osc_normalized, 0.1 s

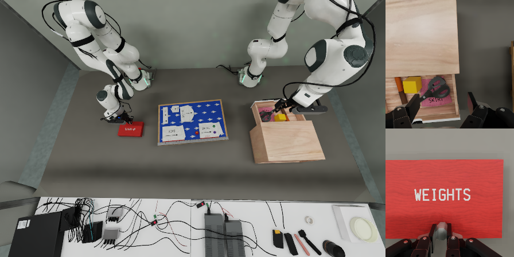R 420 -541 60, 10 0 -100, -4 -100 0, 19. L 502 505 396, 0 0 -100, 0 -100 0, 72. Camera 833 38 1054, -33 -4 -94, 0 100 -4

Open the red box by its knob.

[-0.001, 0.000, -0.002, 0.000, 0.000, 0.000, 0.99, 0.000, 0.000, 0.000, 0.000, 0.000, 0.000, -0.62]
